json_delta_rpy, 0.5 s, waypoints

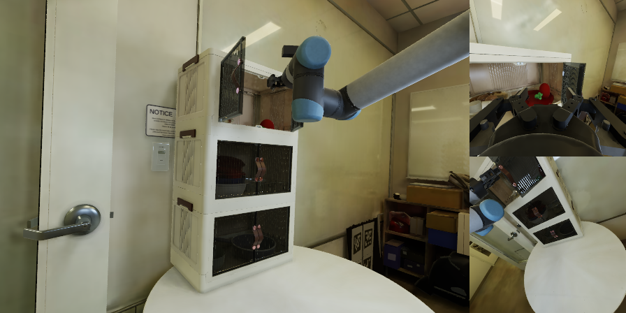R 739 -30 716, 84 -54 -1, -54 -84 0, 85. Camera 148 578 471, 83 -56 -1, -56 -83 4

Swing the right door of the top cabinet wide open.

{"arm": {"position": {"x": -12.2, "y": -14.4, "z": 3.1}, "rotation": {"roll": 0.1, "pitch": -0.4, "yaw": -1.7}}}
